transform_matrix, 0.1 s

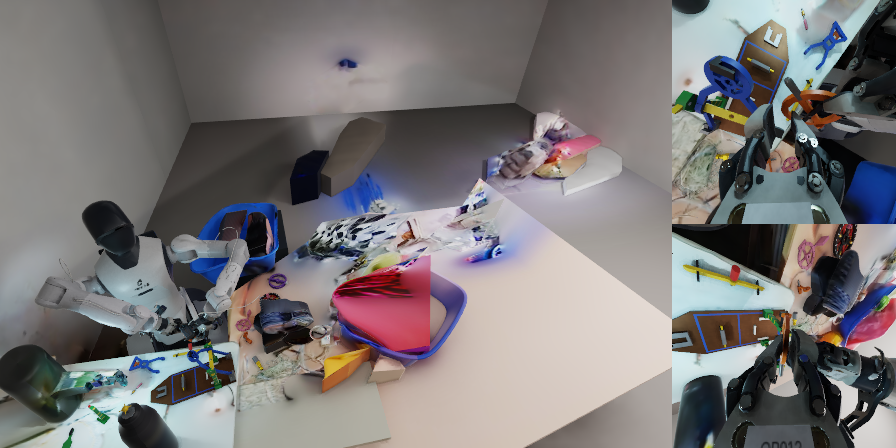R 369 108 295, -9 57 -82, -5 82 57, 8. L 425 138 269, -3 -63 -77, -94 -24 23, 20. Camera 1532 217 1658, -66 42 -62, 53 85 0
right matrix: -0.995 -0.047 -0.086 0.369 -0.088 0.819 0.568 0.108 0.044 0.572 -0.819 0.295; gripper: 0.008
left matrix: 0.330 -0.944 -0.031 0.425 -0.737 -0.237 -0.633 0.138 0.590 0.231 -0.774 0.269; gripper: 0.020

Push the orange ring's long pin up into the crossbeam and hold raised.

right matrix: -0.995 -0.048 -0.085 0.369 -0.088 0.818 0.569 0.108 0.042 0.574 -0.818 0.295; gripper: 0.000
left matrix: 0.329 -0.944 -0.033 0.426 -0.739 -0.236 -0.632 0.138 0.588 0.232 -0.775 0.269; gripper: 0.022
